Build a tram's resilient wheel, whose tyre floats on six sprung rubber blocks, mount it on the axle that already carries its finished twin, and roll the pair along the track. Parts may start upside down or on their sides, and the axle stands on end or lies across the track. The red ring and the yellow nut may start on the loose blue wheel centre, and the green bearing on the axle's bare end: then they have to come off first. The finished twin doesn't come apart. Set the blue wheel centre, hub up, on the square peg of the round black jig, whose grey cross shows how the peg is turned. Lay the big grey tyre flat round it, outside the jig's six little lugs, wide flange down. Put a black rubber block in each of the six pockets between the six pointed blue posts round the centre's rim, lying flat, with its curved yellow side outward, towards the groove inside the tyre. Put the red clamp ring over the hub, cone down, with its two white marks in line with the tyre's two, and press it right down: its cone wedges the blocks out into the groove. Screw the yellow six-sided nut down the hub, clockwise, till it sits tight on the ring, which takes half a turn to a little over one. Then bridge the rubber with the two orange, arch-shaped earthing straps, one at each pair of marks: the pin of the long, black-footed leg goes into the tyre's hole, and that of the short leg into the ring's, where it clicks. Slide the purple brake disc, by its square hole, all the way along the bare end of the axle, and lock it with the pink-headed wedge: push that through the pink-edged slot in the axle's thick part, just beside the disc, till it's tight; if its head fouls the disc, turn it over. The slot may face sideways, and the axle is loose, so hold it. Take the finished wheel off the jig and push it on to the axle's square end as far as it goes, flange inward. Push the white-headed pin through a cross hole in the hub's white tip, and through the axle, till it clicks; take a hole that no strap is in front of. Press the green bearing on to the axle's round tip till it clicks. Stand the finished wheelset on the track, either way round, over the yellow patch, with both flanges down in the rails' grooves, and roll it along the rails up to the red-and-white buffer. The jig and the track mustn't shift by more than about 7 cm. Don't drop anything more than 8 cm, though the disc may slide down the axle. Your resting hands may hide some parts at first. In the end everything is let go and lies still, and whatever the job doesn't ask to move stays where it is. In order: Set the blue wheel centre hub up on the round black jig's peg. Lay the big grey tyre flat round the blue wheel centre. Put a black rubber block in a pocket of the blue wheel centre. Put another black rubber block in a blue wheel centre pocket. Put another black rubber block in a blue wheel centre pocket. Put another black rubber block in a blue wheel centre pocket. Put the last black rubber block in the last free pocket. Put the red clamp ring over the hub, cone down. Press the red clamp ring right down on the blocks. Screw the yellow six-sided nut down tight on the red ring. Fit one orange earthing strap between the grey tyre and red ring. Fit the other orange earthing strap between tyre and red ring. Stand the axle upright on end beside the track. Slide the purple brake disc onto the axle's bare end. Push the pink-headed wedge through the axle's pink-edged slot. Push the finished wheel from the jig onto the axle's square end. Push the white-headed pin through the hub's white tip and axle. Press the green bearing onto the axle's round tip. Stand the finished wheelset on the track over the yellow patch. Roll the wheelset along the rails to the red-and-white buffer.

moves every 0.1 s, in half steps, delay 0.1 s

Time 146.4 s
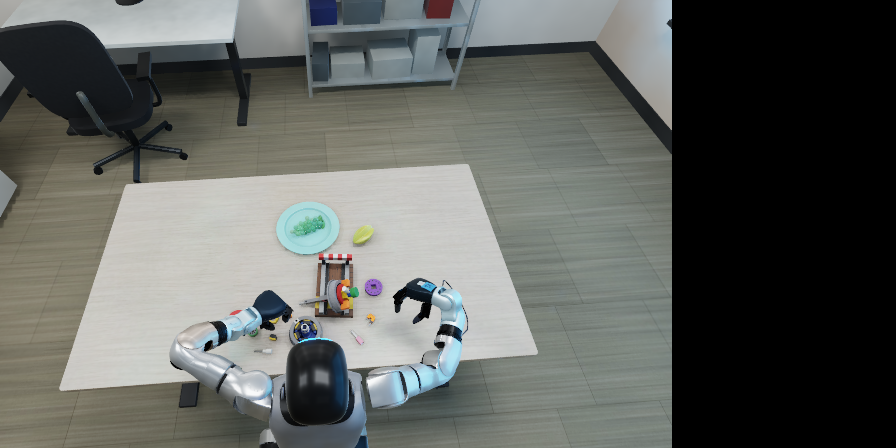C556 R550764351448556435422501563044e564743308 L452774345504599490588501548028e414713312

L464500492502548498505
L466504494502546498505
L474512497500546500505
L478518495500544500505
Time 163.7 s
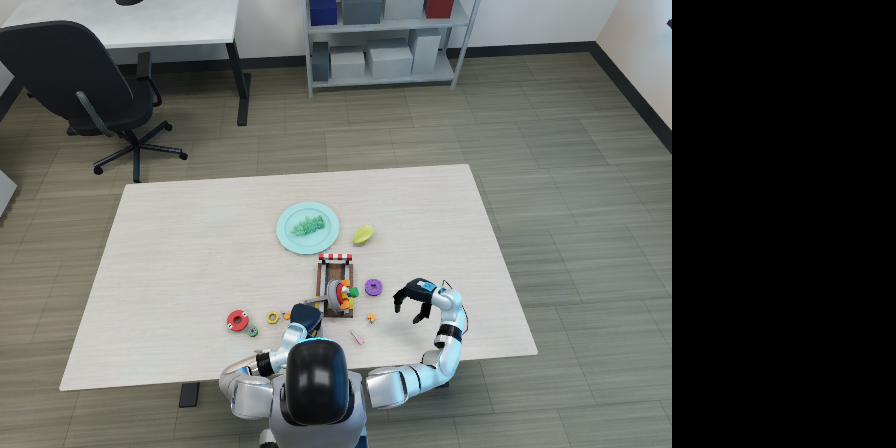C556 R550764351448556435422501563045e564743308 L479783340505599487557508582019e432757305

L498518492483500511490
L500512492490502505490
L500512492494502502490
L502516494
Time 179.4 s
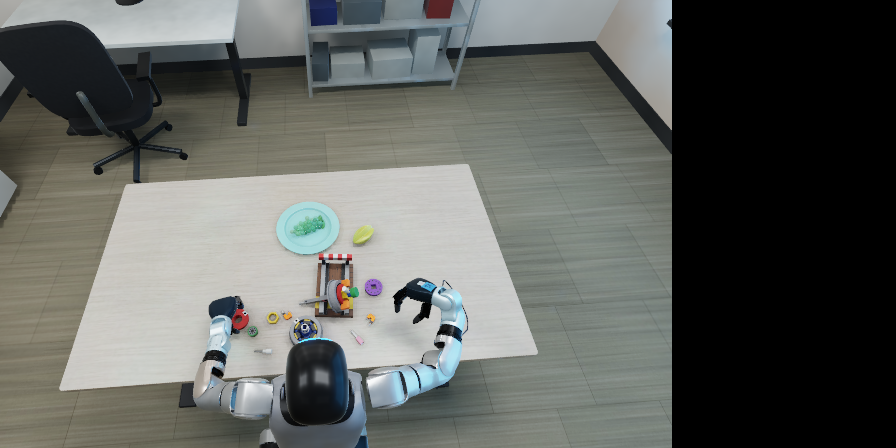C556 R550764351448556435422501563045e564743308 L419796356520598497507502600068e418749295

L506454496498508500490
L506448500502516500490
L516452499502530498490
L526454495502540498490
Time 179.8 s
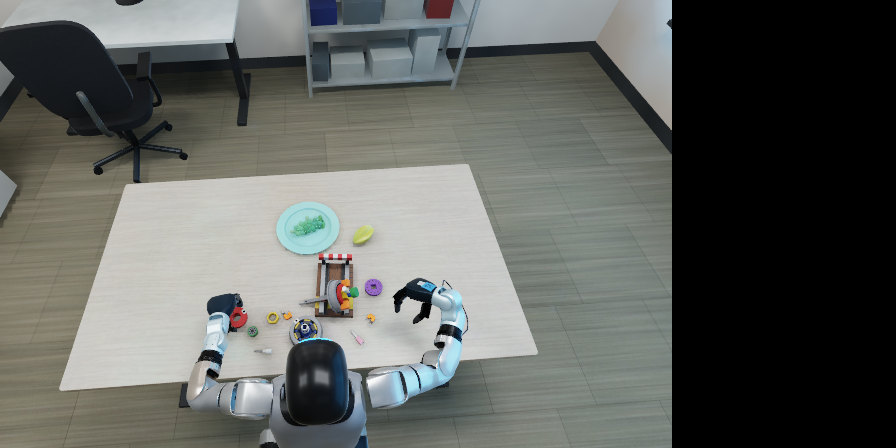C556 R550764351448556435422501563045e564743308 L419789356518598494513503599068e415746294

L540456492500546496490
L551454491502546496490
L561454489502546496490
L569454486502546498490
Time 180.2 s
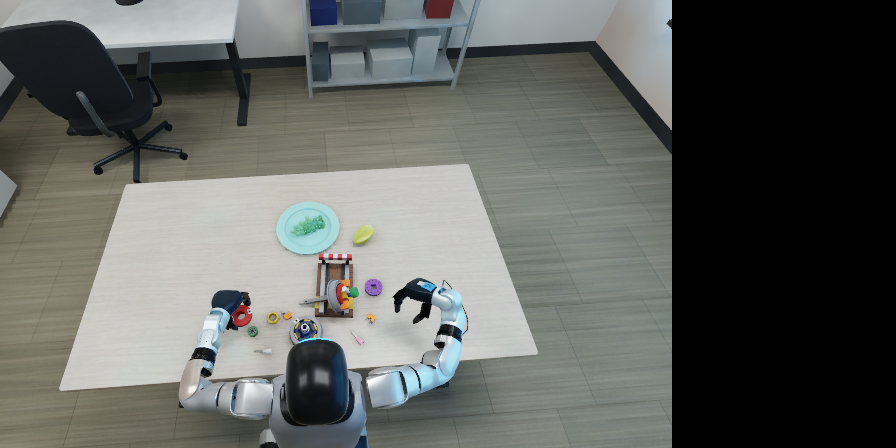C556 R550764351448556435422501563045e564743308 L425781354517598489539503592068e412742294

L573456486502546498490
L577460482500546498490
L555474487500532498490
L555476485500530498490
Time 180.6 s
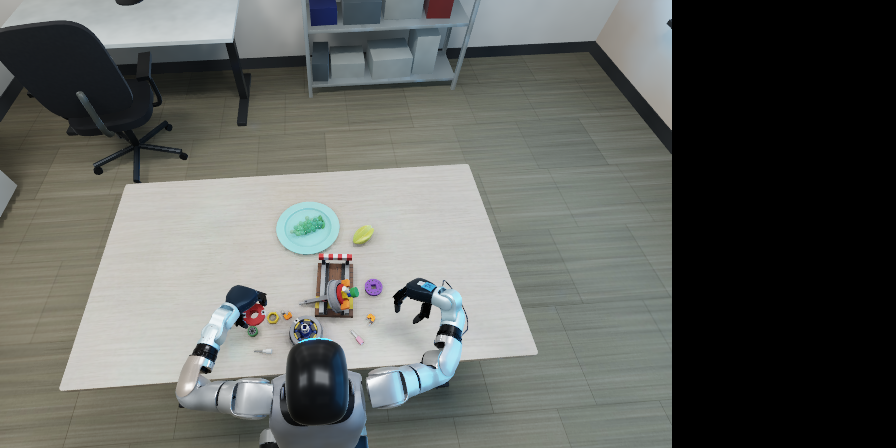C556 R550764351448556435422501563045e564743308 L436774351514598486562502578068e411739295

L563474483500532498490
L557476487500528498490
L561478485500530498490
L567480483500536498490
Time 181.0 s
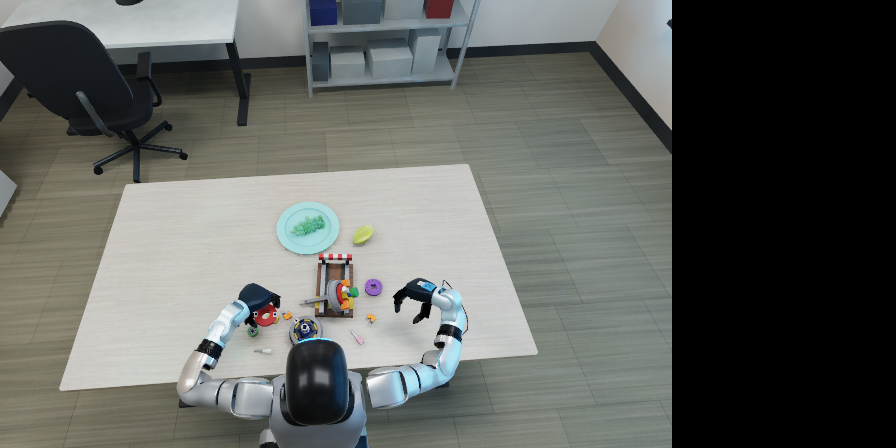C556 R550764351448556435422501563045e564743308 L445770349512598484575502566068e412739298

L557482485500530498490
L559486483498532498490
L567486481498538498490
L553488487498528496490
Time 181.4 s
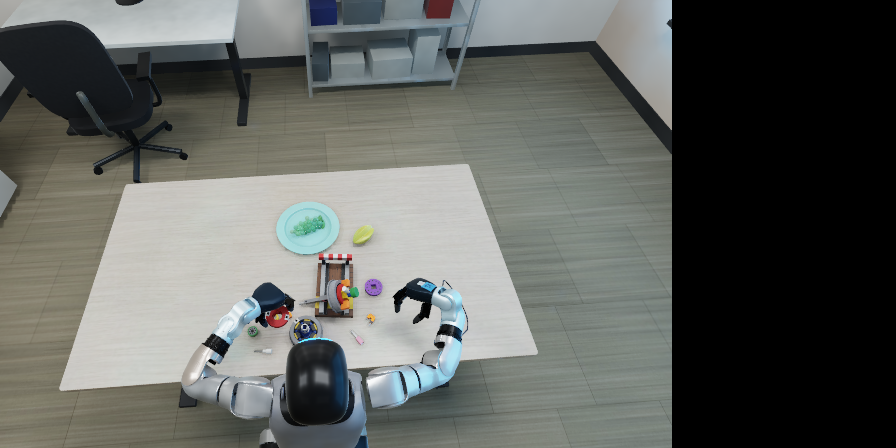C556 R550764351448556435422501563045e564743308 L455767347508598482587502550068e414740302

L547496482498530498490
L555498483498536498490
L563498483500546498490
L553506485498544500490
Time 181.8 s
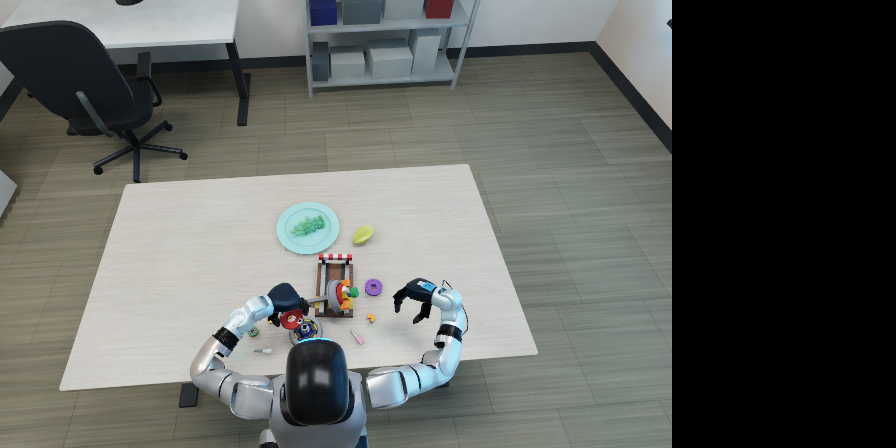C556 R550764351448556435422501563045e564743308 L465765345505598481595501530068e417741308

L531508490498528500490
L522514491498530500490
L520516493498534500490
L520512495500528498490
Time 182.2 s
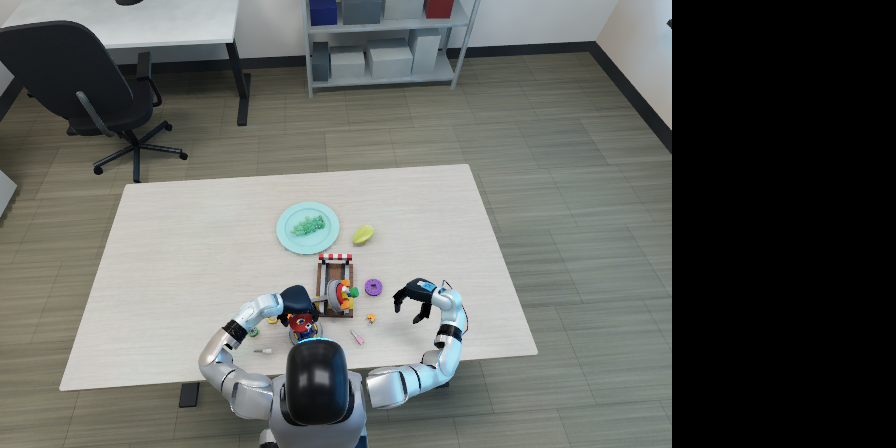C556 R550764351448556435422501563045e564743308 L470767344500598480600502510068e421741313

L510516497498518498490
L506516498500510498490
L506516500500508498490
L506514500500508498490
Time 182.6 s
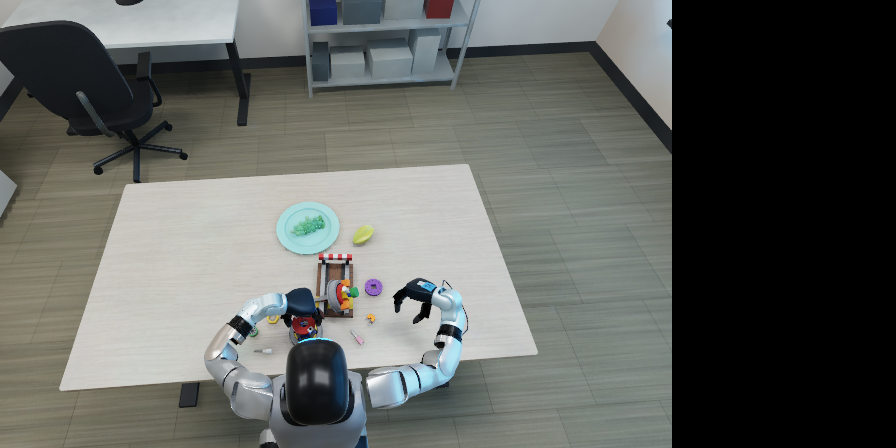C556 R550764351448556435422501563045e564743308 L472770343498598479600502498068e424742315

L506514500500508498490
L508512502500508496490
L508506502500506496490
L506502500
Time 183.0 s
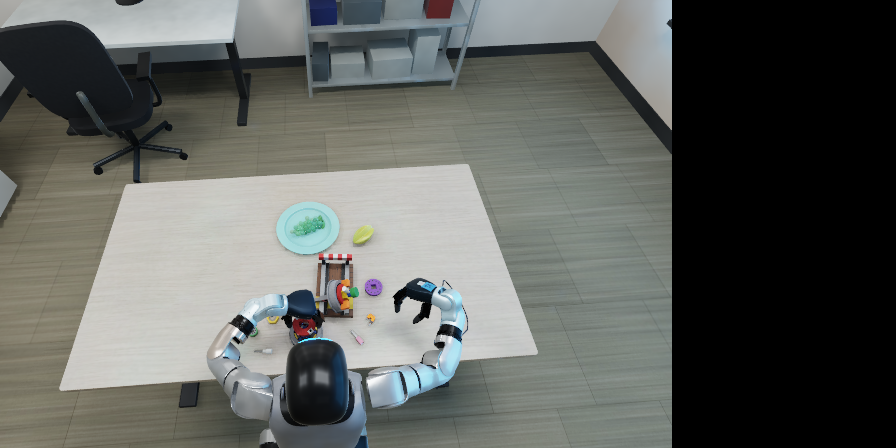C556 R550764351448556435422501563045e564743308 L472773343497598479600502494068e425743316

L506498500
L506496500
L506496500
L508496500
L508496500
L506496500
L506496500
L506496500
L506496500
L506496500
L506496500
L504496500
L504496500
L504496500
L504496502
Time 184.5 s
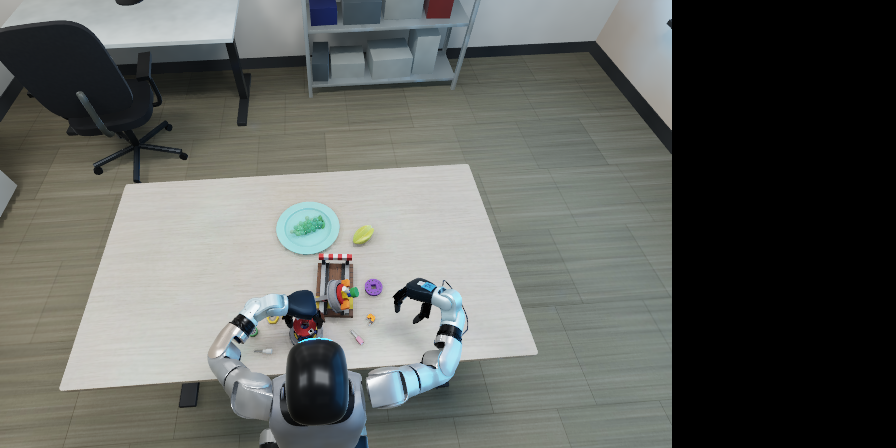C556 R550764351448556435422501563045e564743308 L472774343497598480600501493068e425743316

L504496500
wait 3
L498500502502496500490
L494500506504494500490
L492500506
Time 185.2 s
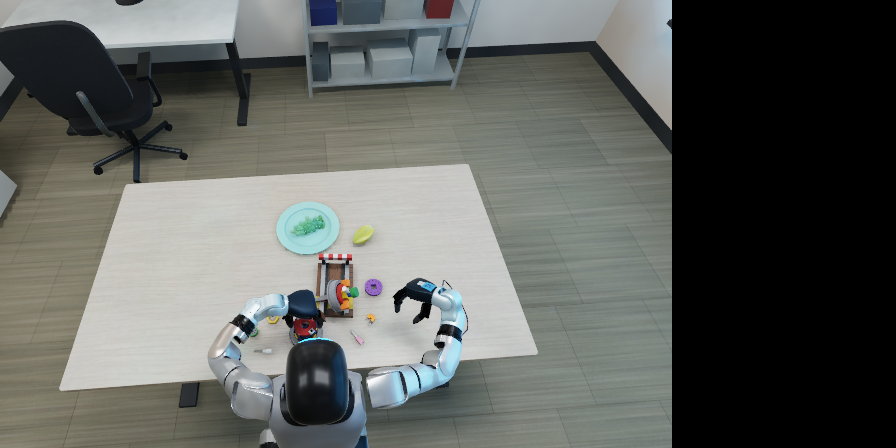C556 R550764351448556435422501563045e564743308 L472773343498598480600501494068e425743316

L494500506
hold
hold
L498508502
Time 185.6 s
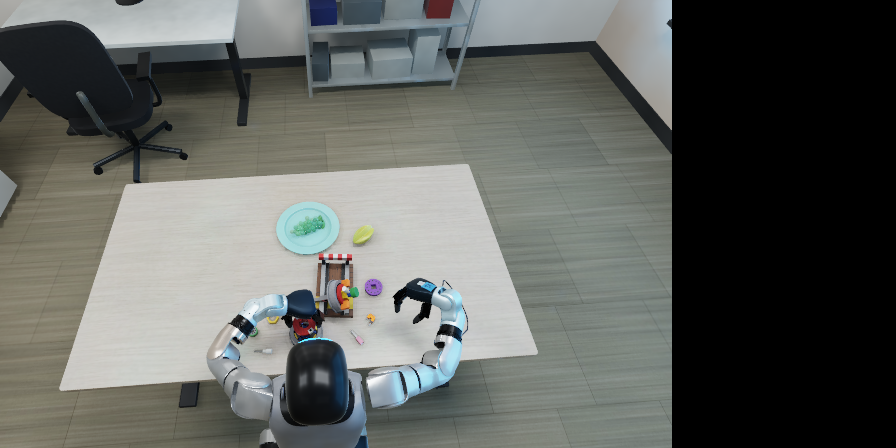C556 R550764351448556435422501563045e564743308 L472773344498598481600501495068e425743316

L498516502
L498522502
L498526502
L498524500
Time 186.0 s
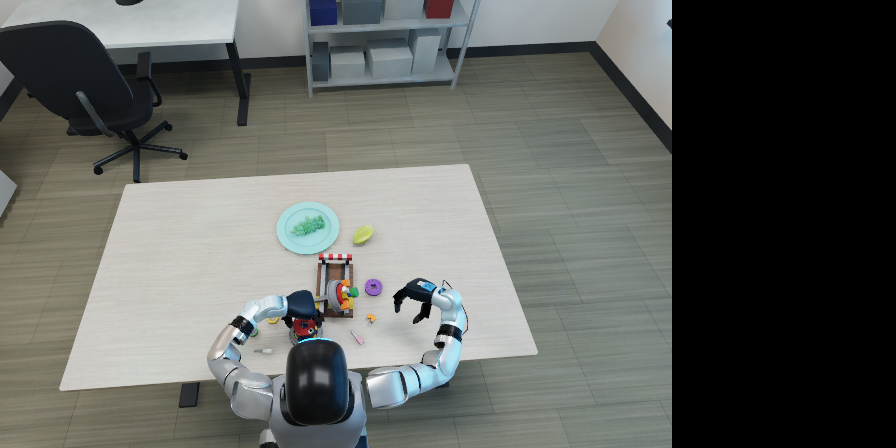C556 R550764351448556435422501563045e564743308 L472776344499598482600501496068e425743315

L498524498
L498520498
L500520498
L498520498
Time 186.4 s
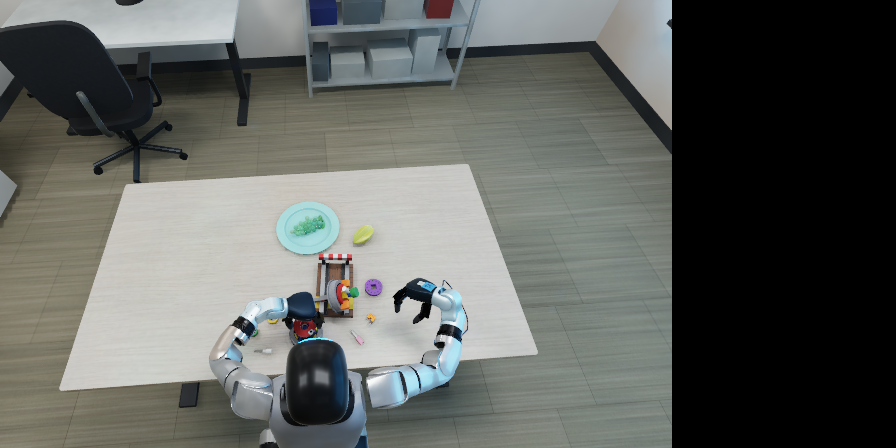C556 R550764351448556435422501563045e564743308 L472779344499598482600501496068e426744315

L498520498
L498514498
L498514496
L498512496
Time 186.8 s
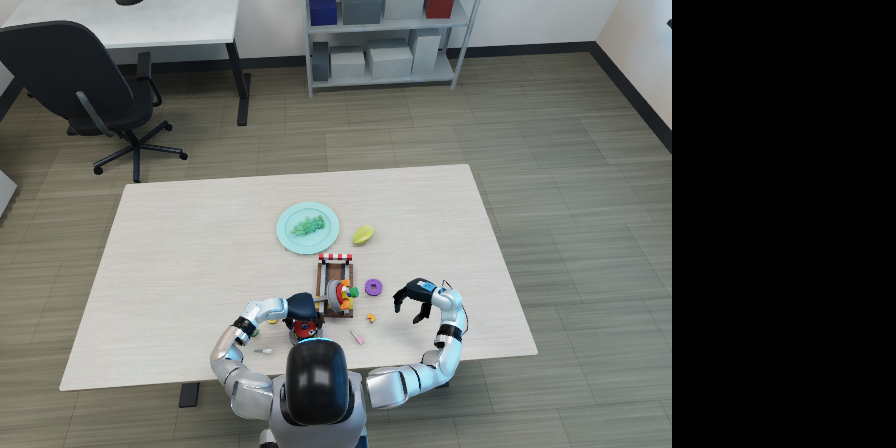C556 R550764351448556435422501563045e564743308 L472780344500598482600499495068e427745315

L498512494
L498510496
L498510496
L498510494
L498510494
L498510494
L498510494
L496510494
L498510494
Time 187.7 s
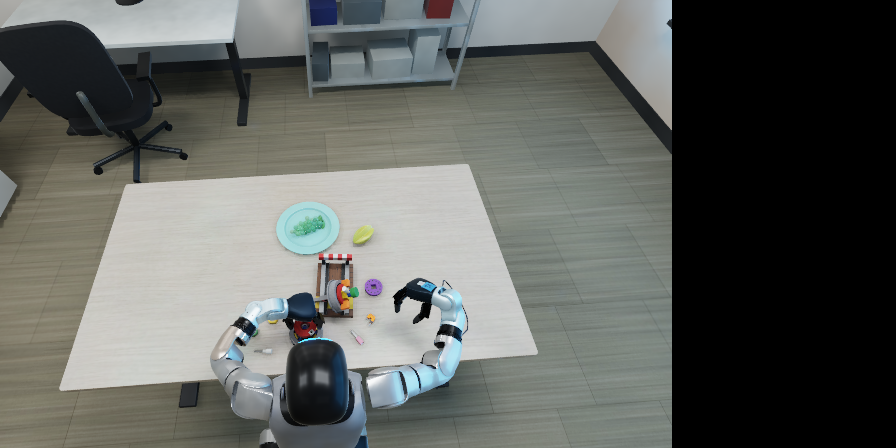C556 R550764351448556435422501563045e564743308 L472780344500598483600500496068e427745315

L498508494
L498508494
L498504494502500504490
L496500492508500504490
L496500492508500504490
L498500496
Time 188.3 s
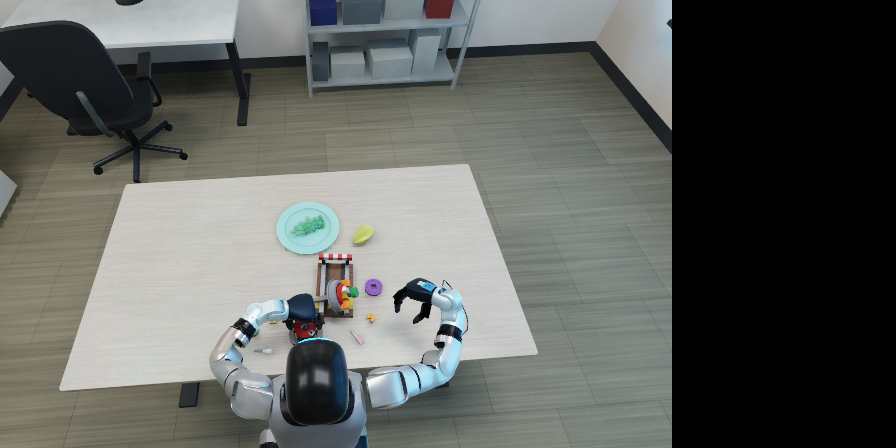C556 R550764351448556435422501563045e564743308 L472781344498599485600502497068e426745315

L500504498
L500512498
L500516498
L498518498
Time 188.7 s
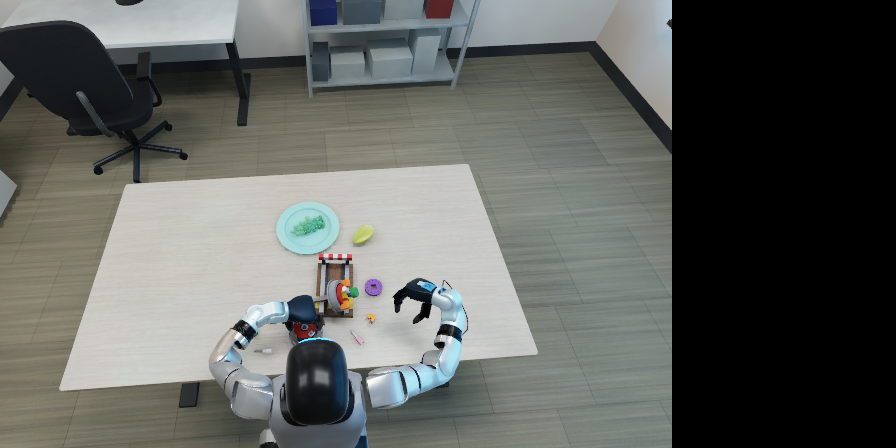C556 R550764351448556435422501563045e564743308 L471782344497599486600503497068e426746314

L498516498
L498516498
L498516498
L498516496
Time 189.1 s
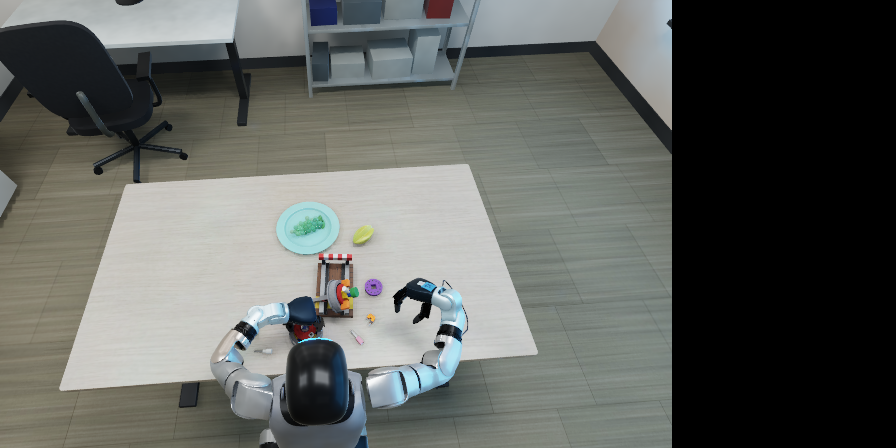C556 R550764351448556435422501563045e564743308 L471785344497599487600502497068e426747314

L498510496
L498504496
L498502496
hold
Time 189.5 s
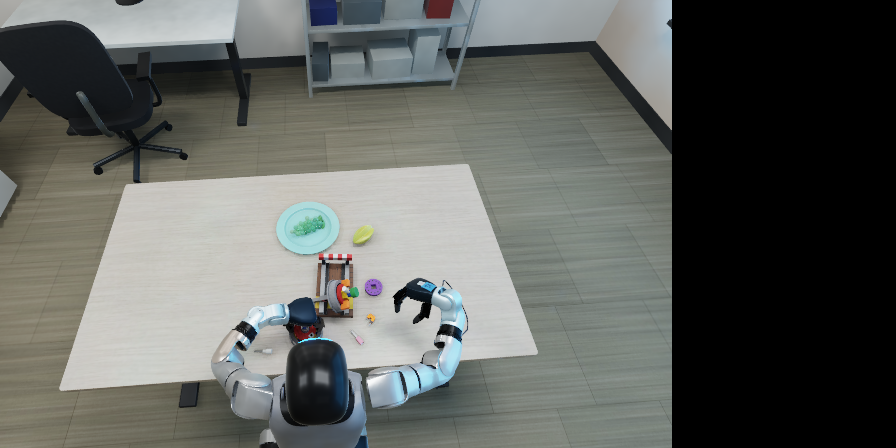C556 R550764351448556435422501563045e564743308 L471786344497599487600502497068e427747314

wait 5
L500502498500502500523
L500502498500502500523
L500500500500500500517
L502496508502496498511
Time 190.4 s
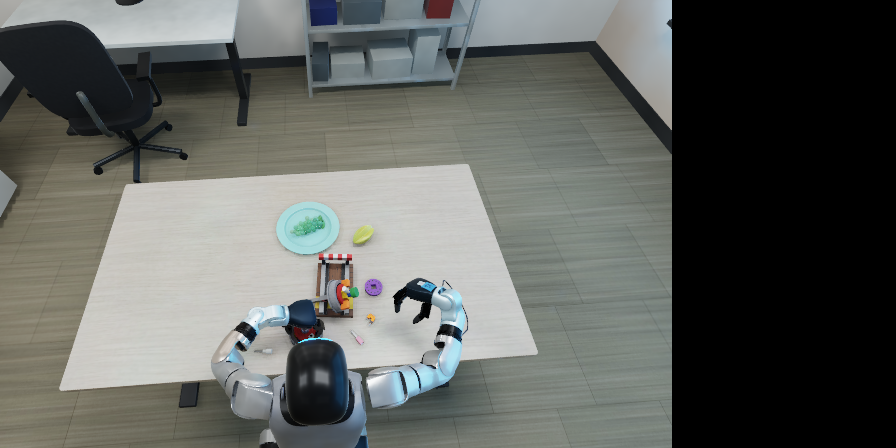C556 R550764351448556435422501563045e564743308 L471787342496599485600503494077e427747313

L502496508502496498508
L501494510502496498507
L501494510502496498506
L503494510502496498505
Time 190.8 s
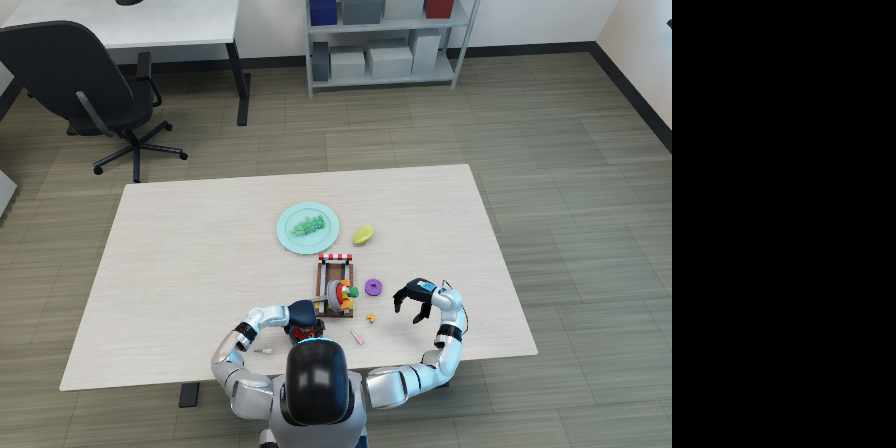C556 R550764351448556435422501563045e564743308 L471787342496599485600503495082e427747313

L503494510502496498505
L503494510
L503492510
L503492510
L505492510
L505492510
L503492510
L505492510
L505492510
L505492510
L503492510
L505492510
L504494508
L504494508
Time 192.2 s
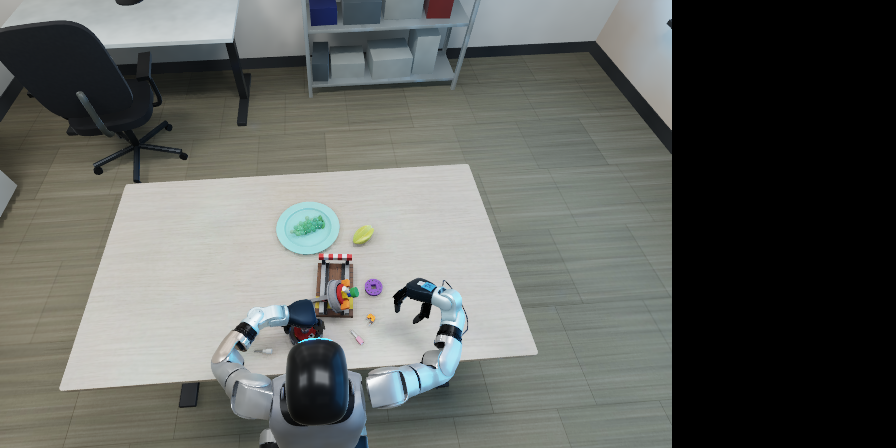C556 R550764351448556435422501563045e564743308 L471787342496599485600503495083e427747313

L504494508
L504494508
L504494508
L504494506
L504494506
L504494506
L504494506
L504494504
L504494504
L504494504
L502496504
L502496504
L502496504
L502496504
L502496504
L502496504
L502496504
L502496504
L502498504
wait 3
